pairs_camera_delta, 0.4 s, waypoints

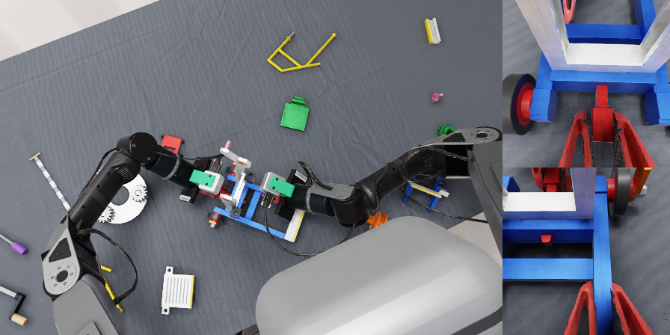R 43 61 909, -66 -8 74, 36 -91 22, 12. L -79 58 908, 66 42 62, -36 90 -22, 14. Camera 923, 0 -23 -97

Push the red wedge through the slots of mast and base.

R: position x=-2 y=+0 z=+1 rotation rx=-0.1 ry=+0.0 rz=+0.0 grip=-12 | L: position x=+5 y=+2 z=+0 rotation rx=+0.0 ry=+0.2 rz=+0.0 grip=-14
